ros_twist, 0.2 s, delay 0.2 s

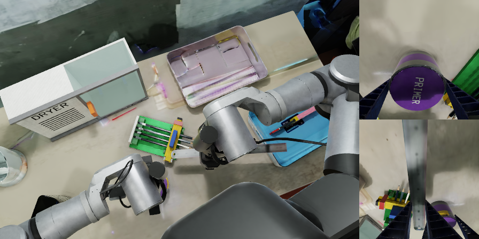R 238 -132 123, 0 4 -100, -87 49 2, 25. L 239 41 47, 1 0 -100, 93 -37 1, 98. Camera 172 -11 982, 21 -13 -97, -53 -85 0

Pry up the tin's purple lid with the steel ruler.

right_twist: {linear: {x: 0.065, y: -0.040, z: 0.021}, angular: {x: 0.01, y: 0.01, z: -0.14}}
right_gripper: {position: 0.000}
left_twist: {linear: {x: -0.001, y: 0.003, z: 0.016}, angular: {x: 0.00, y: 0.00, z: 0.00}}
left_gripper: {position: 0.097}
